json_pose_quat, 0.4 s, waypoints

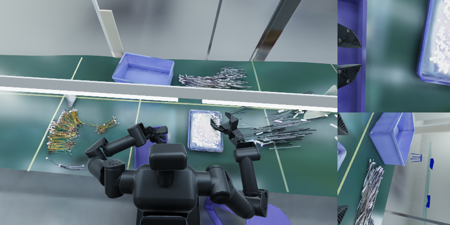R 490 -320 275, 86 41 -30, 44 -90 5, 108. L 349 40 87, 8 -49 -87, -99 -16 0, 30. Camera -110 -24 1345, 49 3 -87, 5 -100 -1
{"right": {"position": [0.490, -0.320, 0.275], "rotation": [0.115, -0.783, -0.197, -0.579], "gripper": 0.108}, "left": {"position": [0.349, 0.040, 0.087], "rotation": [0.167, 0.737, -0.626, 0.193], "gripper": 0.030}}

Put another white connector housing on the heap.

{"left": {"position": [0.346, 0.093, 0.050], "rotation": [0.135, 0.741, -0.640, 0.149], "gripper": 0.031}}
